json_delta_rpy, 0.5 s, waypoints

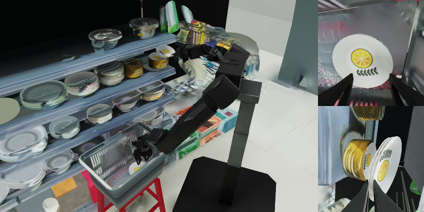R 413 -324 124, 92 -19 -35, 34 -7 94, 7. L 429 166 -398, 7 12 -99, -44 -89 -14, 58. Camera -118 1235 844, 31 -77 -56, -93 -37 0

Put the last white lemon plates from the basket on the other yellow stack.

{"right": {"position": {"x": 2.3, "y": -16.7, "z": -7.0}, "rotation": {"roll": -0.2, "pitch": 1.0, "yaw": -2.8}, "grip": 0.00}, "left": {"position": {"x": -11.0, "y": -10.6, "z": -10.0}, "rotation": {"roll": -0.4, "pitch": 1.4, "yaw": 0.3}, "grip": 0.60}}
